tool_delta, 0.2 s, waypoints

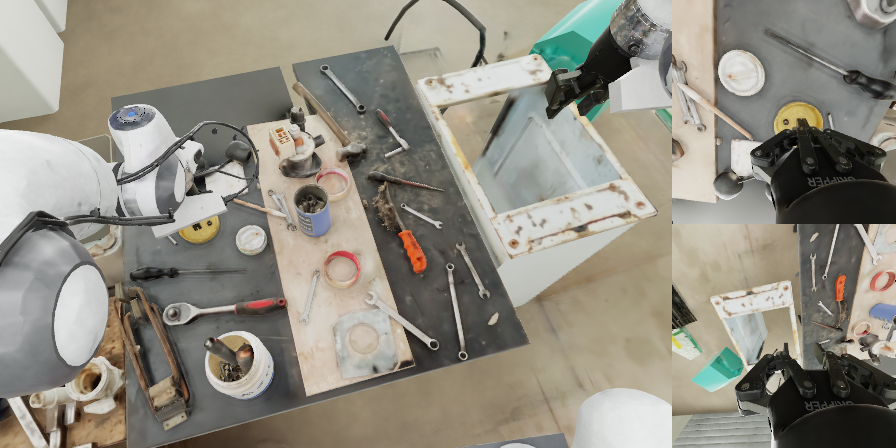R 376 508 473, -1 99 17, -99 1 -12, 49. L -315 823 427, -1 100 -2, -89 -1 -46, 4. Camera 843, 0 89 46, 100 0 0

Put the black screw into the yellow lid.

R500500500500500500499 L488494507502499501496
